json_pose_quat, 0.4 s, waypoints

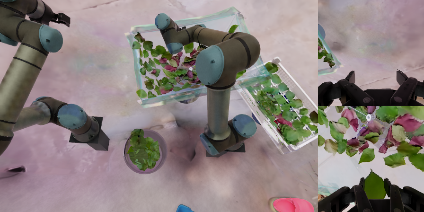R 604 -98 528, 51 -33 -80, -4 92 -40, 46. L 368 476 799, 48 2 -88, -1 100 1, 88. Camera -315 -11 1466, 41 1 -91, 5 -100 1
{"right": {"position": [0.604, -0.098, 0.528], "rotation": [0.254, -0.073, 0.945, -0.192], "gripper": 0.046}, "left": {"position": [0.368, 0.476, 0.799], "rotation": [0.248, -0.005, 0.969, 0.007], "gripper": 0.088}}

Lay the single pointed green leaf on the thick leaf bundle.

{"right": {"position": [0.639, -0.231, 0.563], "rotation": [0.169, -0.032, 0.963, -0.209]}}
